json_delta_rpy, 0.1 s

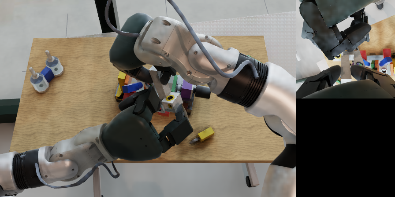R 283 4 331, -15 -37 -92, 37 84 -40, 14, tips -25 68 122, -23 89 119, -53 37 50. L 242 -16 299, 72 -54 -44, -35 -82 45, 40, tips 20 56 120, 22 103 118, 49 35 46. Camera 1 3 803, 46 3 -89, 1 -100 -3

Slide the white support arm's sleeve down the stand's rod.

{"right": {"grip": 0.00}, "left": {"position": {"x": 0.6, "y": -0.4, "z": -0.8}, "grip": 0.47}}
